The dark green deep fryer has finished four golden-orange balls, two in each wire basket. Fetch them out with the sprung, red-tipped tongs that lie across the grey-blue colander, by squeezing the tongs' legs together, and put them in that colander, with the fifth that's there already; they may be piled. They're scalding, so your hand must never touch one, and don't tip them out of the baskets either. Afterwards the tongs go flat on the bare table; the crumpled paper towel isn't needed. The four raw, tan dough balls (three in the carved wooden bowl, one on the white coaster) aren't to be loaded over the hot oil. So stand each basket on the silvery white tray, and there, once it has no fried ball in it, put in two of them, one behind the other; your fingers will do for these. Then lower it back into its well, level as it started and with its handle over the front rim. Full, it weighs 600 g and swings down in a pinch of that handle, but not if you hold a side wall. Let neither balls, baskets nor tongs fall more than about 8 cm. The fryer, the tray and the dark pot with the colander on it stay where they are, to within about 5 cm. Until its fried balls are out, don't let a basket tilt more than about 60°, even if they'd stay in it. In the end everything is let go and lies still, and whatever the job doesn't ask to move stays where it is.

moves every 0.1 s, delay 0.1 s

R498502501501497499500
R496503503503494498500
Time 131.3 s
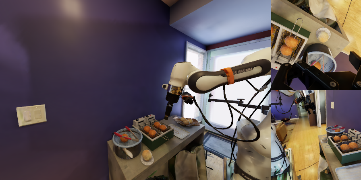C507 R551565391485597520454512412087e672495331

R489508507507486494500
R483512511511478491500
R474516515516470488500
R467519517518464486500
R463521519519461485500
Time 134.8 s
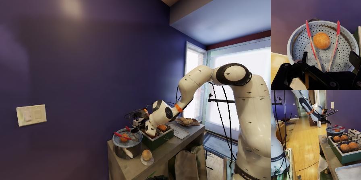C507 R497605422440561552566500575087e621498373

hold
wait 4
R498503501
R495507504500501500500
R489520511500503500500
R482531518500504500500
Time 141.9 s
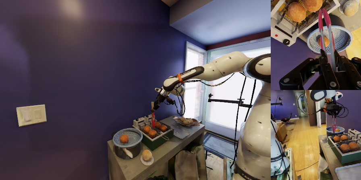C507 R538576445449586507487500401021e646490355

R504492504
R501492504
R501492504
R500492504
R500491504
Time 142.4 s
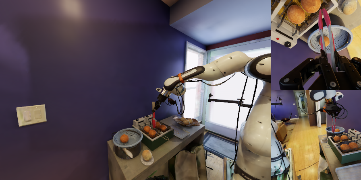C507 R539576445448585506483497401021e647490354

R500492504
R500494504
R499497503
R499499502
R499500502
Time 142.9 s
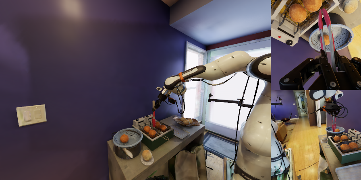C507 R540573446448585508483499401021e648489353

R499501502
R499500502
R499500502
R498500502
R498500502
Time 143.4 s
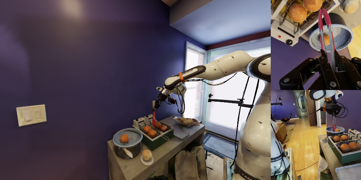C507 R540573446448585508484499401021e648489353

R498501502
R498501501
R499501501
R499501501
R501502503499502500532
R503503504499504500532
R508506508499509500531
R512508512500513500523
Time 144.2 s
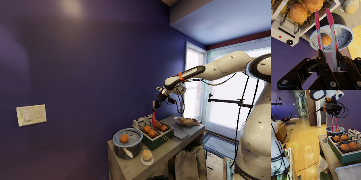C507 R540574447448585508482499402039e647490354

R514509513500516500513
R516511511500516500500
R514511507501514499500
R512509504501511499500
R510506501502508499500
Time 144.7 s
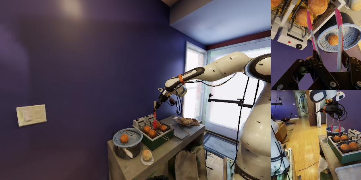C507 R543576451448584514469497405052e647490354

R508504499502506499500
R507502498502504498500
R507502498502504498500
R507501498502503498500
R507501498501503499500
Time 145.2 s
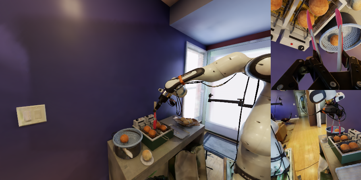C507 R544577452449585516466497406052e647490354

R506501497501503499500
R505500497
R504499497
R502498498
hold
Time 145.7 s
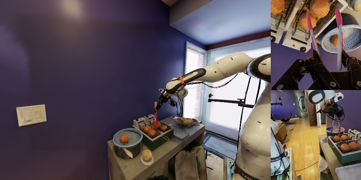C507 R545577451451585518463499407052e648489352

hold
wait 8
R495503502
R491505504
R479510509499500498500
R468514513499501497500
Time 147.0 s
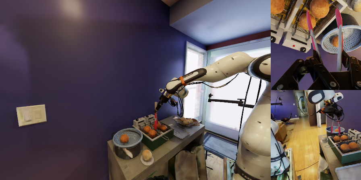C507 R545578451451585518463499407052e647490353

R466520515
R468526515
R479528513
R487527510
R492523507
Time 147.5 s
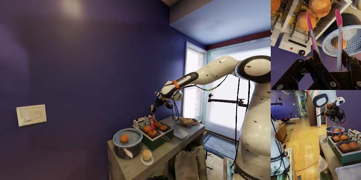C507 R538587454454587518462499407052e641490361

R493520504
R494519502
R495520500
R496523498
R497526497
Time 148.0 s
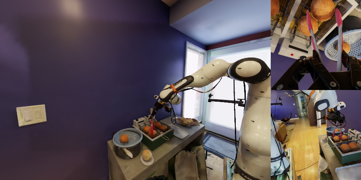C507 R537595456455587518461499408052e637492365

R497522497
R497518497
R496510498
R496505498
R496501498
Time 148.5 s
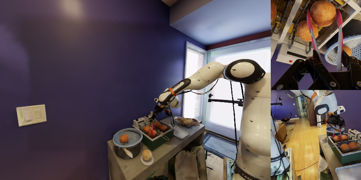C507 R537602456455587518461498408052e635493368

R497500498
R497500498
R497500498
R497500498
R499501498
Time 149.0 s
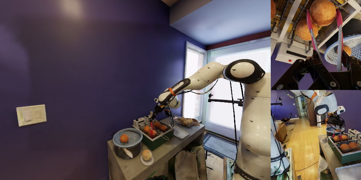C507 R537602455453587518462499408052e635493368

hold
hold
hold
hold
hold
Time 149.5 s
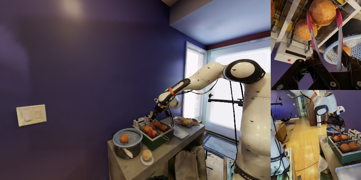C507 R537602455453586518462499407052e634493368

hold
R500500500500500499460
R500500500500500499460
R500500500499500499460
R500500500499500499460
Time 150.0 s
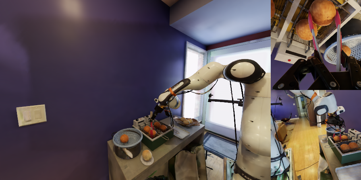C507 R537602455453586518462499407047e634493368

R500500500499500499460
R500500500499500499460
hold
hold
hold
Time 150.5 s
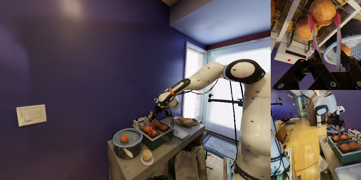C507 R536602455454587518462499407047e634493368

hold
hold
hold
R499493500
R499486500
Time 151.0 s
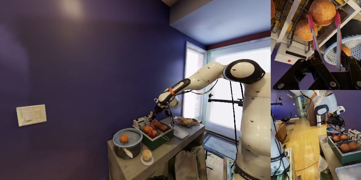C507 R537602455454587517462499407047e635493368

R499466500
R499447501
R497429503
R495420503502500502490
R484431510
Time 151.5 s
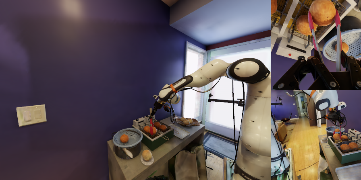C507 R535591456455588516463498407047e637492366

R472447516
R462471522
R455489527
R458499524
R464502520
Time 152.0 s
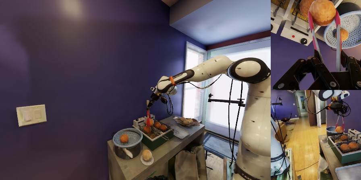C507 R528576461455588518462499407047e637492366

R474500513
R482495507
R487491503
R490490500
R491490499
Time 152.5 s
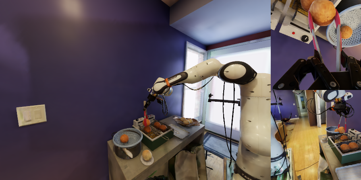C507 R522578465455588517462499407047e632494373

R493492498
R496496499
hold
hold
hold
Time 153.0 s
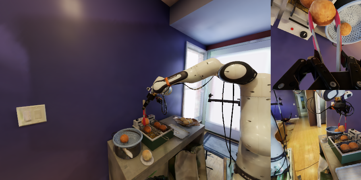C507 R520576465454587517463499407047e631494372

hold
R497501497
R493501493
R482502483500502500490
R472503474500504500490
R456503461501507500490
R444503452501509501490
R435503446502510503490
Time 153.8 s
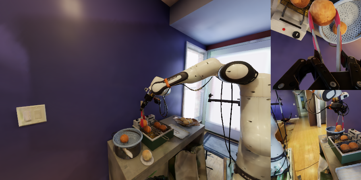C507 R512577456456588518458498409047e630495372

R431504444502510503490
R435504449501510503490
R439504455501509503490
R448509466501508503490
R457515474501507503490
